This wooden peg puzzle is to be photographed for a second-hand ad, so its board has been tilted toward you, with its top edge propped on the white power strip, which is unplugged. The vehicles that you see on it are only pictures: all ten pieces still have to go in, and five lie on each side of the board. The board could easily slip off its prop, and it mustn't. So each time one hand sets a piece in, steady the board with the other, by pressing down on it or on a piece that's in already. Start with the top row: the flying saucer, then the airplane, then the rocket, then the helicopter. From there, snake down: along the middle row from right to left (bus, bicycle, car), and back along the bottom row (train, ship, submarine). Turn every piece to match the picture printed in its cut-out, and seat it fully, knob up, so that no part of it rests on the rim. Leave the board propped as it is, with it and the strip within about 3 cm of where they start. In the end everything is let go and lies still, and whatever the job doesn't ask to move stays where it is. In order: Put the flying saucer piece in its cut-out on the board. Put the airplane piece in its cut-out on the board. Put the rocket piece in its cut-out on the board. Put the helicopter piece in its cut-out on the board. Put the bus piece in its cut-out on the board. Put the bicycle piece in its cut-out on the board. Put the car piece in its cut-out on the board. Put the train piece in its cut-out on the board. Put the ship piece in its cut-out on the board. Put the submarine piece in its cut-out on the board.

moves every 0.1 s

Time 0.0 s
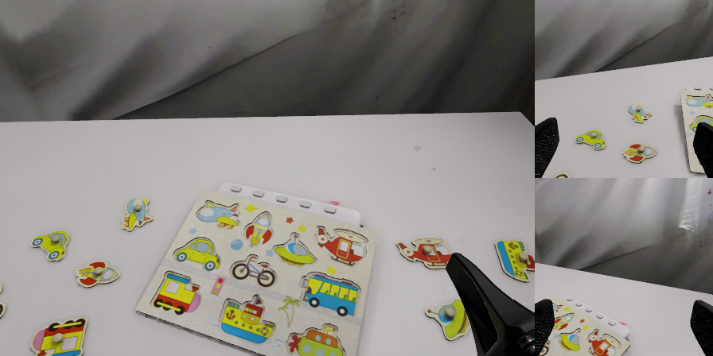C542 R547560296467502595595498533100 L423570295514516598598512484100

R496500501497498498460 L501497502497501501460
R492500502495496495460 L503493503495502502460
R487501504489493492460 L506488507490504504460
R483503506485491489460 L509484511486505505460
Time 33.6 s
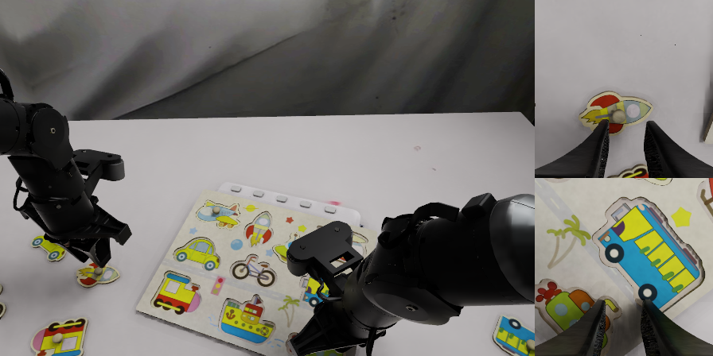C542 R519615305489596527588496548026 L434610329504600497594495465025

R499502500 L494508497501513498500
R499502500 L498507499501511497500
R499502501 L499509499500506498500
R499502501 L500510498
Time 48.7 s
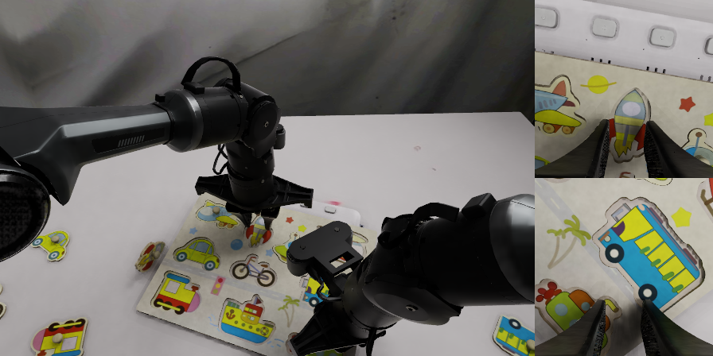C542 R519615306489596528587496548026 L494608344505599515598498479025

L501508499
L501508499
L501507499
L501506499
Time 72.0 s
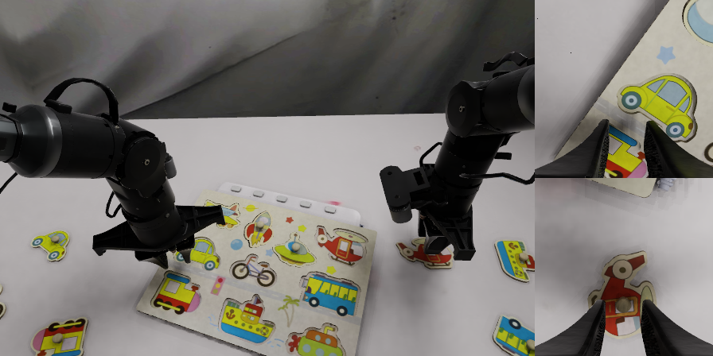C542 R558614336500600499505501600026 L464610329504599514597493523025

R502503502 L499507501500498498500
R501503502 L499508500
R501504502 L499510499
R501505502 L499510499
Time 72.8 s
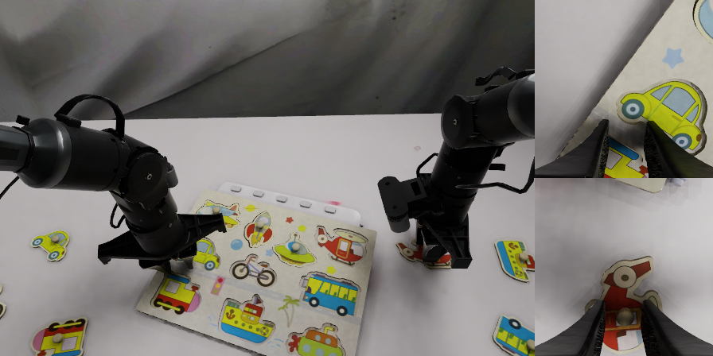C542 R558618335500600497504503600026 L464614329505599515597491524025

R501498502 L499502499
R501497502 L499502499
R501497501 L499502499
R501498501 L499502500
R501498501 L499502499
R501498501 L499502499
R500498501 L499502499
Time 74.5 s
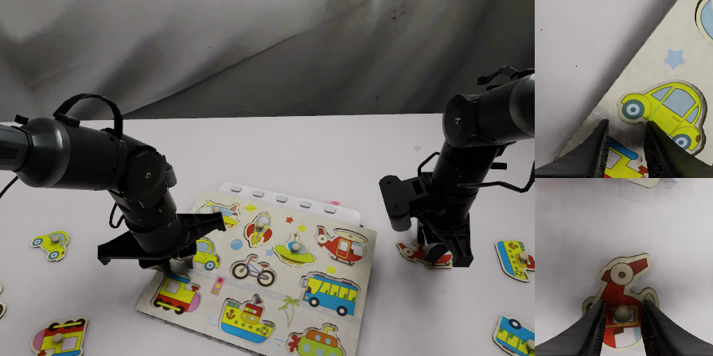C542 R559618336500600498504502600026 L464614329506599515596491525025

R500499500500500500475
R500500500500500500475
R500500500500500500488 L499502499
R500500500500500500490
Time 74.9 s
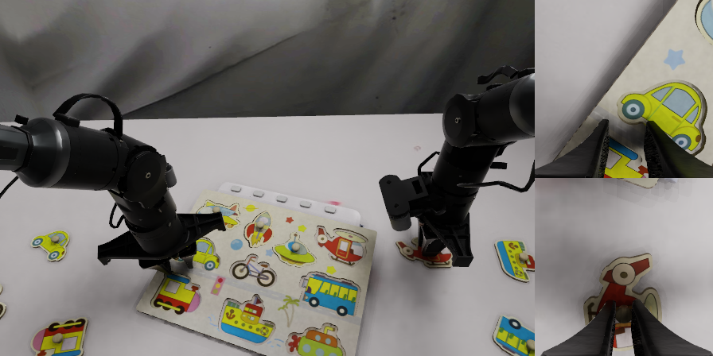C542 R559618336500600498504502600012 L464614329506599514596491525025

R500500500500500500490
R500500500500500500490
R499493500500502500490
R499485500501504500490
R494473500502508500490
R489464499503512500490
R477467498503513500490
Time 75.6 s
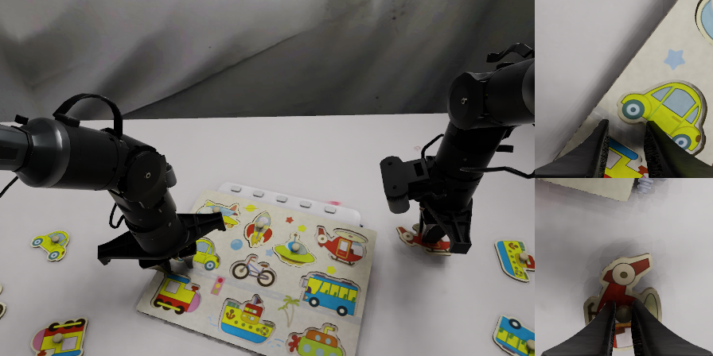C542 R556609337499600502513498599012 L464614329506599514596491525025

R467473498503513499490
R465480497502511499490
R463485498502511499490
R462487499502511499490
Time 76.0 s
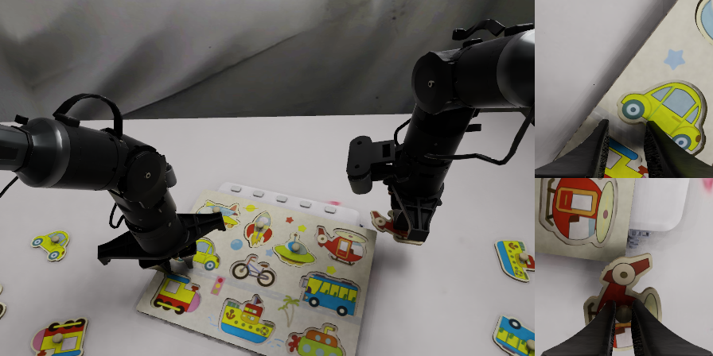C542 R544603338500600506525494597012 L464614329506599514596491525025

R462489499502511499490
R464495498502511499490
R469500498502511499490
R474505498502510499490
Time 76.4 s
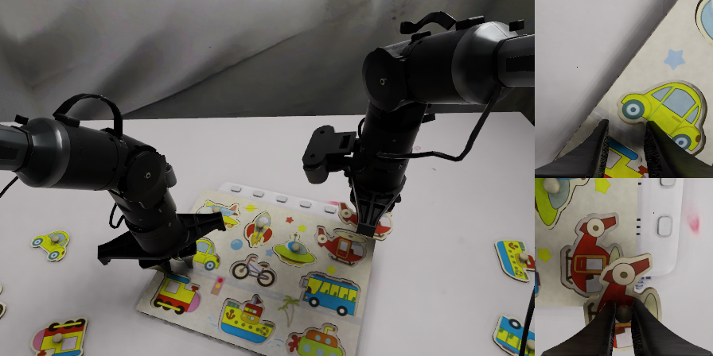C542 R532600338501599510536490593012 L464614329506599514596491525025

R482506498501507498490
R488510498501506498490
R492512499501505499490
R494513499501505499490
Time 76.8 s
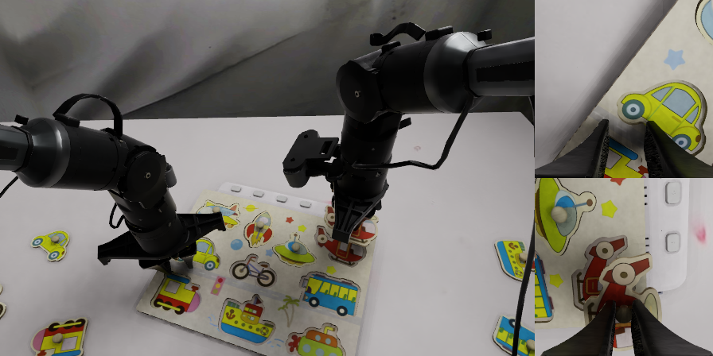C542 R527602337502599511543489590012 L464614329506599515596491525025

R495514499501504499490
R496513498501504499490
R497513498
R497513497
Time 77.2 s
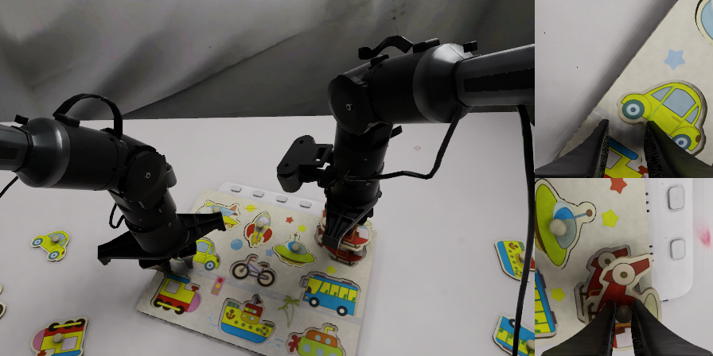C542 R525604337502599513546488588012 L464614329506599515596491525025

R498513496
R499511497
R500509498
R501507499
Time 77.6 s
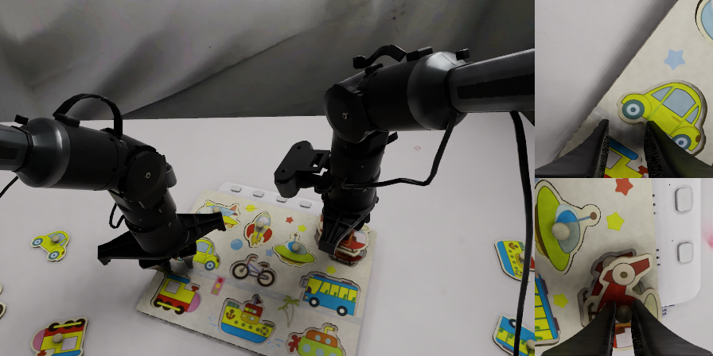C542 R525606336502599513547488588012 L464614329506599515596491525025

R501506498
R501506498
R501505499
R500503499
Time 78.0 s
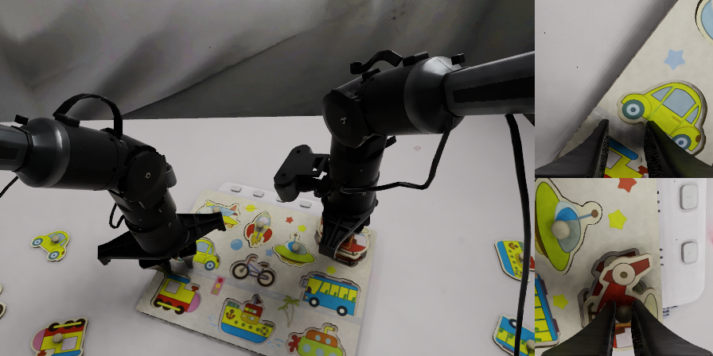C542 R525607336503599512546487588012 L464614329506599515596491525025

hold
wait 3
R499503499
R499506497500499500490
R499505497
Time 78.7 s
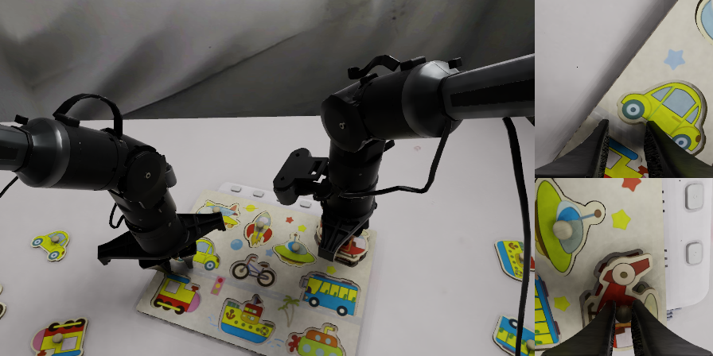C542 R525608335504599512546487588012 L464614329506599515596491525025

R499504498
R499503499
R499502500
hold
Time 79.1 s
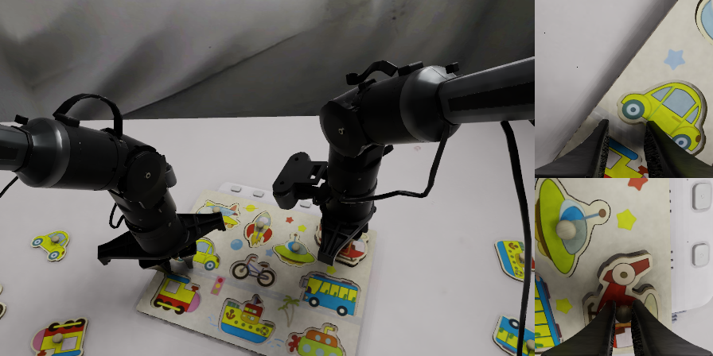C542 R524609335503599512545487588012 L464614329506599515596491525025

hold
R500501500
hold
R500501500
R500501500
R500501499
R500502499
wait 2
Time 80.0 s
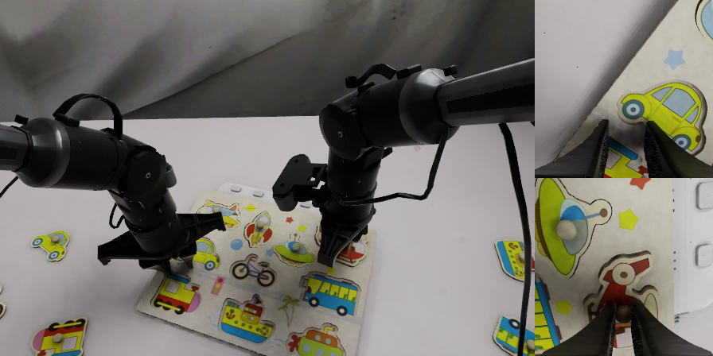C542 R524610335504599512545487588012 L464614329506599515596491525025

R499501500
R500503500
R500505500
R500504500
R500503500
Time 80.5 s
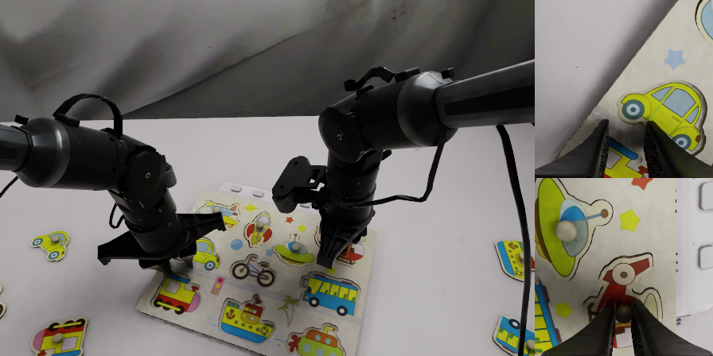C542 R524610335504599513545487588012 L464614329506599515596491525025

R500502500
R500502500
R500502500
R500502500
R500502500
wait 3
R500501500500500500516
R500501500500500500516
R501493498499498500512
R503484496499496499500
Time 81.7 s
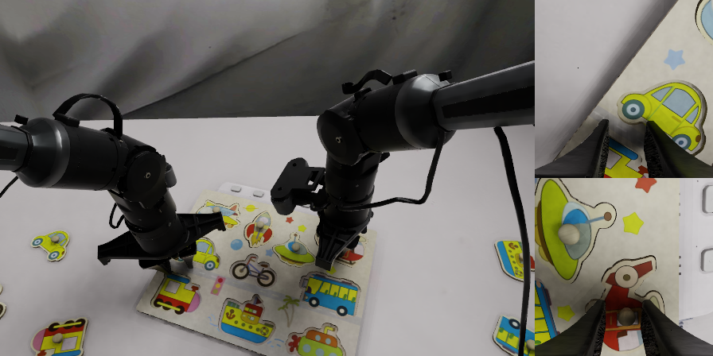C542 R524611334503599513544487589026 L464614329506599515596491525025

R513477488497492499500
R523470481497489499500
R534475475496489499500
R538484473496490499500
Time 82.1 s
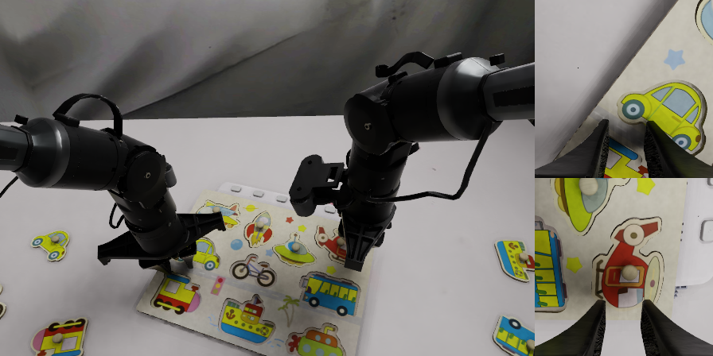C542 R531605330503599511534488593026 L464614329506599515596491525025

R539491472496490500500
R527493480497493500500
R526493482498493501500
R528494482499493501500
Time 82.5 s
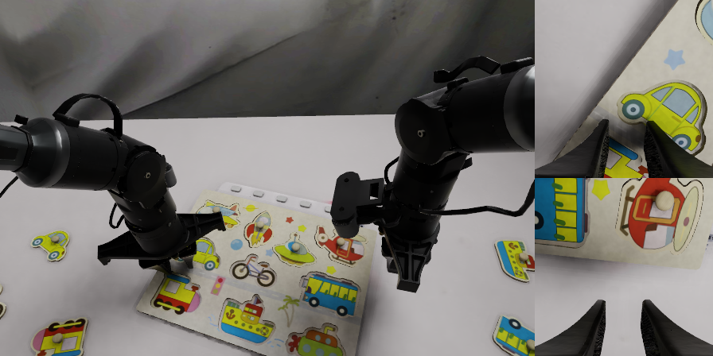C542 R542605322504600506526493596026 L464614329506599515596491525025

R534495479499491502500
R525495484499493502500
R525495485500493502500
R528495483500493501500
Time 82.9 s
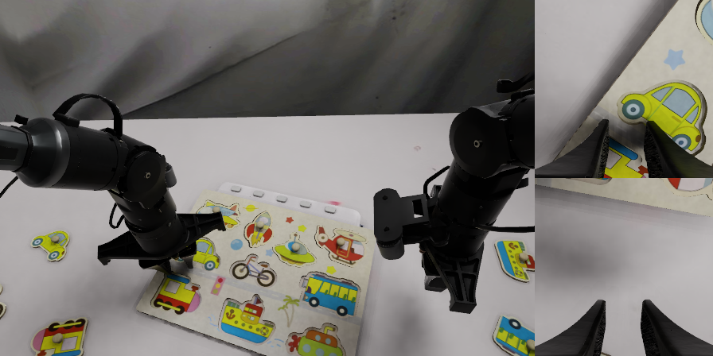C542 R552606316503600504518495598026 L464614329506599515596491525025

R534496480499491501500
R525496484499493501500
R525496484499493502500
R528496483500492502500
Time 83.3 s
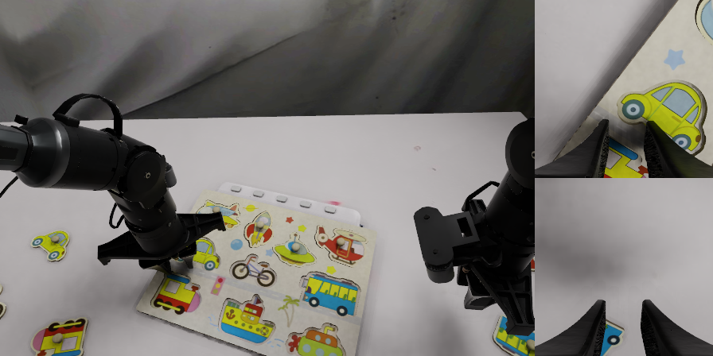C542 R562607310502600502510498599026 L464614329506599515596491525025

R533497480499491502500
R524497484500493501500
R524499484500492501500
R525501484499491501500
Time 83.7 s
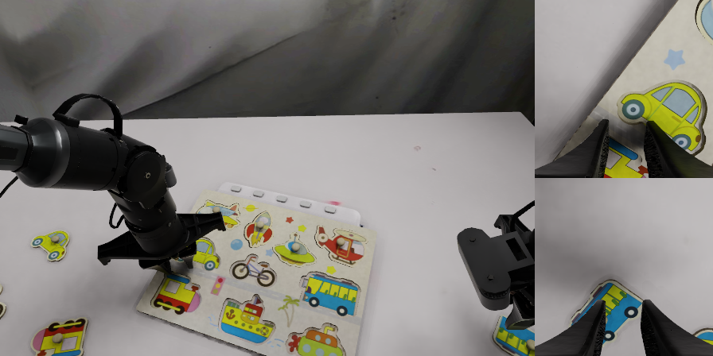C542 R572608303501600500502500600026 L464614329506599515596490525025

R527502484499490501500
R520506487499491502500
R513509491500492502500
R508511495500493502500
